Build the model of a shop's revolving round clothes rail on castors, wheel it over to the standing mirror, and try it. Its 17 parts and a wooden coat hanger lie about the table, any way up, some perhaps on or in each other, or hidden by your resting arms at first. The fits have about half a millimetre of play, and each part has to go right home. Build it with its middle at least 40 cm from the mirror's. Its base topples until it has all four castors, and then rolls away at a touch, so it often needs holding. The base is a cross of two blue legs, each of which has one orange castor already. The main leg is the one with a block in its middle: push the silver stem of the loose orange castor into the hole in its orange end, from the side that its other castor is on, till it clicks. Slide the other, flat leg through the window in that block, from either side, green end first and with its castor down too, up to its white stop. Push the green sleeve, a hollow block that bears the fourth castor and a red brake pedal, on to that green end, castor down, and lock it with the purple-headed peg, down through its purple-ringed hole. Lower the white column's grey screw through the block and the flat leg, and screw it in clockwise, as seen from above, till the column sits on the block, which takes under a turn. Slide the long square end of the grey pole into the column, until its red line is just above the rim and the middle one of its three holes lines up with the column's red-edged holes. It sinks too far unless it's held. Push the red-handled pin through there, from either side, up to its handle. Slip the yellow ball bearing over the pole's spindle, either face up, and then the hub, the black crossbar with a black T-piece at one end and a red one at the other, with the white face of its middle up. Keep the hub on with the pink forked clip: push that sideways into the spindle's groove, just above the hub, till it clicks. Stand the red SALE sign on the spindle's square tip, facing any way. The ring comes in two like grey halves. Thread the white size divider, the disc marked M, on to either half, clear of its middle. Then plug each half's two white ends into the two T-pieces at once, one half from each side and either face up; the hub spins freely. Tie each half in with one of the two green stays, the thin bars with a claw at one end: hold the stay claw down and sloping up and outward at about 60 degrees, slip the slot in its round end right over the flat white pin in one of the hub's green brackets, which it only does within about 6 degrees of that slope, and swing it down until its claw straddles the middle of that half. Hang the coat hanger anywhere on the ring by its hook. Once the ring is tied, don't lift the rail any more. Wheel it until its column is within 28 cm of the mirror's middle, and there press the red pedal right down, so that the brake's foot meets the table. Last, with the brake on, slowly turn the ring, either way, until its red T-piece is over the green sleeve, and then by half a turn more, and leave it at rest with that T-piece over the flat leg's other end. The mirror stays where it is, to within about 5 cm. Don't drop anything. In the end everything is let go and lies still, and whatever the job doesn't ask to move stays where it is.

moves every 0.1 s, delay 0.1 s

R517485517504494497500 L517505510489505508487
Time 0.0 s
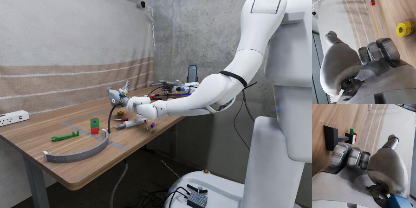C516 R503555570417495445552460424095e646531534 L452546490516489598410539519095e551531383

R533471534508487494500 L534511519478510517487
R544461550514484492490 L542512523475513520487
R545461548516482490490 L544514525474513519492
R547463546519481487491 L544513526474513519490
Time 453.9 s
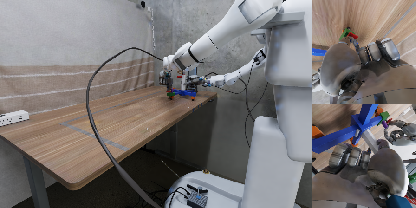C516 R558557594417544466538501407028e684504546 L527567573500600500452500588000e537505445

R502507496 L502512497
R502508496 L502513497
R502508496 L502513497
R502508496 L502511497
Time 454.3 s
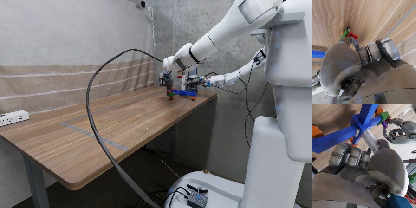C516 R558557594417544466538501407028e684504546 L527569573500600501452499588000e538505445

R501508496 L500500500500500500500
R501508495 L500500500
R502508495
R502508495
R502508495
R502508495
R502508495 L498490494500499499500
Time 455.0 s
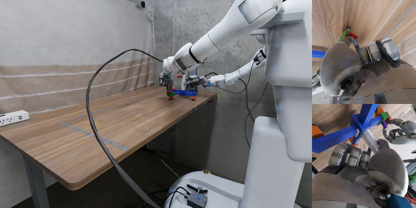C516 R558557595417544467538501407028e684504546 L527569574500600501452499588000e538505445

R502507495 L496478489501499499500
R502507495499500499522 L491470481504497496514
R502506496499500499522 L489470475506496494506
R501506496499500499517 L482472464508493492500
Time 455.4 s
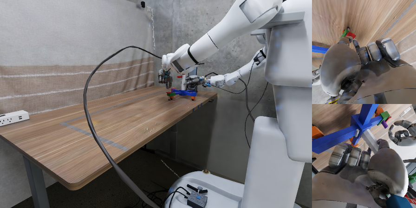C516 R558558594417545466538500407035e684504546 L524561568503600504450498587005e533507437

R499500497 L480472457510492490500
R501498499 L480468456510492489509
R503498500 L482464459510491489509
R509495505501500500500 L486456465511491490506
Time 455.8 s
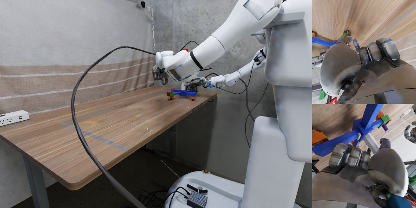C516 R559560594418545466538499407044e685504545 L517550551516597517441496580007e529514417

R514491508 L488453467511491490500
R521486513502500501500 L489449470511491489500
R525484516503499501500e511491497 L489447471510490489500
R526481521506499501500e509495496 L489446471510490490500
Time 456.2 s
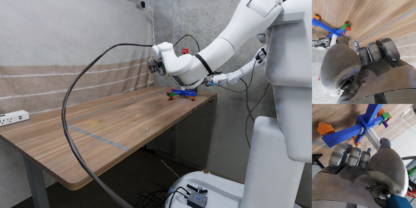C516 R565556597418546466538501408044e687501546 L512532539528590533430496571011e530517401

R525477526507499503500 L490446471511491490500
R522474528509499503500 L489447471511491490506
R520472530510499502500 L488447470511490490506
R518469528510497501488 L489446470511490490505
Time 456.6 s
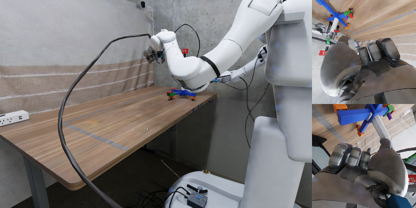C516 R575548607417547469540512409044e689499545 L509511528536579549421498561015e532519393

R518468528511497500488e496497504 L489447470510491490500
R516464527511497498483e499492505 L493467482506494494500
R516460526510497497488 L496487493503498499500
R514460522511496495484
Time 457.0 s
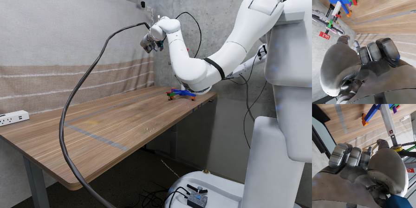C516 R582536616420554472546523414024e688495548 L506495519539569561415501553018e534521390

R512462518512495492488
R505464511513493490488e498484506 L499499499
R499465507513491490493e496489506
R492462505513492493500
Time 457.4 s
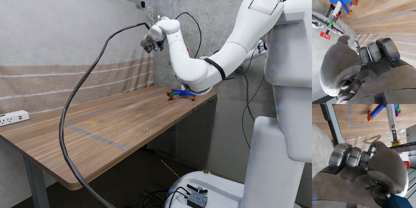C516 R586523622433570474559528424000e686486552 L506495519539569561415501553018e535521390

R485463502515491493500
R478470495514489492500
R474476493513489492500e480488513
R468481491510490493500e478490513
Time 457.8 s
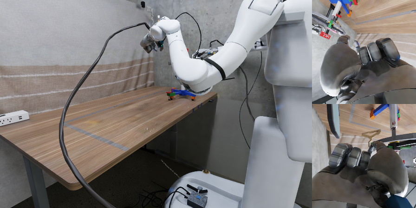C516 R581514622445581480571533437000e682480555 L506495519539569561415501553018e535521389

R463480492508491496500
R463486491505492497500
R467493493502494498500
R467496494498496500500
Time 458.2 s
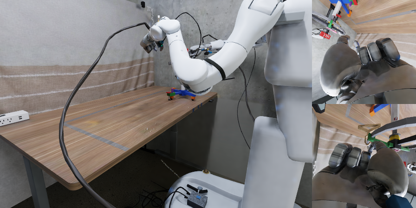C516 R568510619454587481580531448000e673477560 L506495519539569561415501553018e535521389

R465492495497497502500e474532507
R475490495498498504500e482524504
R486488496500498505500
R496492499
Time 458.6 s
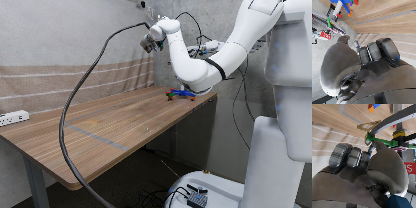C516 R559510617454586477581530450000e666484563 L506495519539569561415501553018e535521389

R498496499
R499499499
R499499498
R498499498
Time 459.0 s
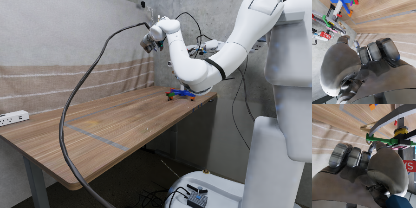C516 R559509618454586477581531450000e665484563 L506495519539569561415501553018e535521389

R498499498
R498499498
R499499498
R499499498
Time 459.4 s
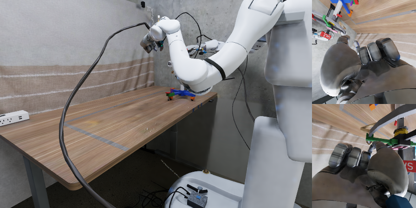C516 R559509618454586477581531450000e665484563 L506495519539569561415501553018e535521389

R499499498
R498498498
R498498499
R498497499
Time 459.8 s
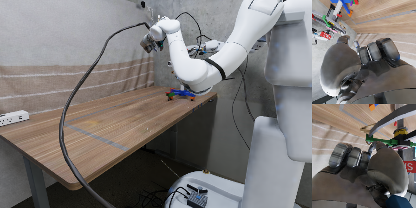C516 R559510617454586477581531450000e665484563 L506495519539569561415501553018e535521389

R499498498
R499499498
R499499498
R498498498
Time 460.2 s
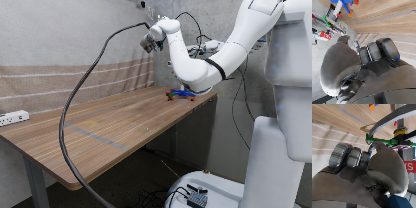C516 R559510617454586477581531450000e665485563 L506495519539569561415501553018e535521389

R498498498
R499498498
R499498499
R499498499
R499497499
R499498498
R499498498
R493495496500499499500 L504522512495504505500
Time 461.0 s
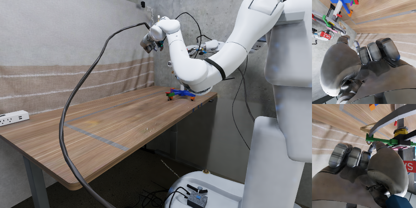C516 R559510617454586477581531450000e665485563 L506495519539569561415501553018e535521390

R488491495499498499500 L507544524490508510500
R484489493500497499500 L510558529487510512493
R482491493500497500500e482512503 L511559529487511512493
R481494493500496499500e479513503 L511558530487511512494
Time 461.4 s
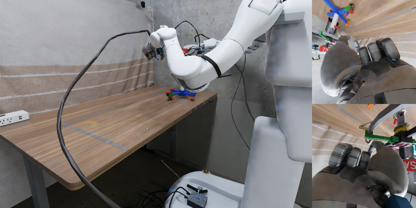C516 R555509616459588476584526452000e661485564 L509514529533583545423496564013e531518394

R479491493499497501500 L510558530487511512500
R486490497 L512556530487511512500
R494495497 L511555529487511512500
R498498498 L512549531488510512494
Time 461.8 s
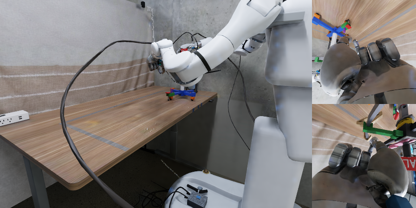C516 R550507615459587474585526454000e657488565 L512533539524593528433495574007e527514403

R498499498e495505500 L512544531489509511494
R498499498e495506499 L515535533490509510500
R498496498 L514529534491508510500
R499497499 L514523534491507509500
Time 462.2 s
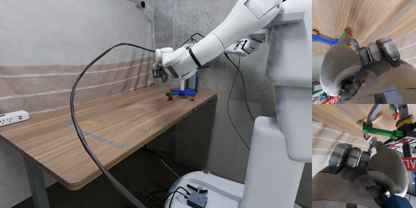C516 R550508614459587474585526454000e656489564 L518549552512598512444497583000e527510419

R499499499 L514522532492507508500
R499499498 L511521528493505507500
R498498498 L509522523494504506500
R498498498 L507522518497502504500
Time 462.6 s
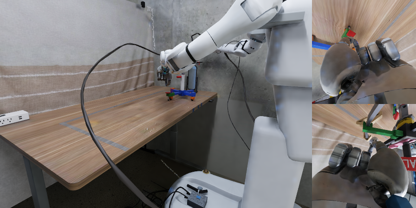C516 R550508614459587474585526454000e656489564 L524558565503600502452500587000e530505435

R499498499 L505522513498501502500
R499498499 L501516505
R498498499 L498506501
R498498498 L497500500
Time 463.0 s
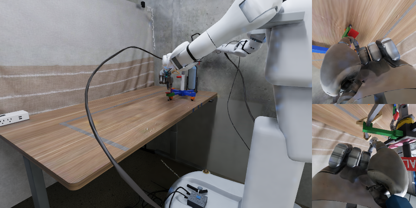C516 R550507615459587474585526454000e656489564 L527564570501600500453501588000e534504442

R499498498
R499499498
R499498499
R499498499
R499498499
R499498498
R498498498
R499498499
R499498499
R499498499
R499499499
R499499499
R499499499
R499499499
R499499499
R499499499
hold
L500503500
L500506501
L500507501
L501508500
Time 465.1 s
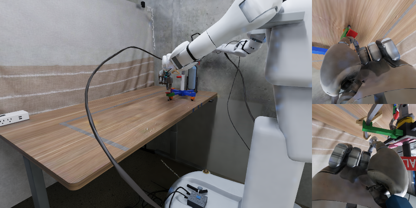C516 R550507614459587474585527454000e656489564 L526566570500600500453500588000e534504442

L501509500
L501508500
L501507499
L501507500
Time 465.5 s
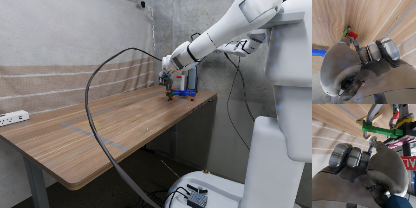C516 R550507614459587474585527454000e656489564 L526568570500600500453500588000e535504443

L502508500
L502507499
L501507499
L501507499
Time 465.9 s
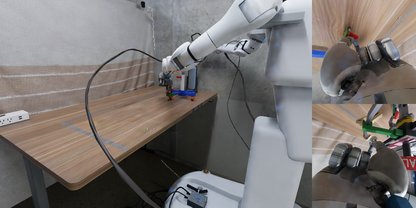C516 R550507614459587474585527454000e656490564 L526569571500600500453500588000e535504443

L502509498
L500500500500500500500
L500500500
hold
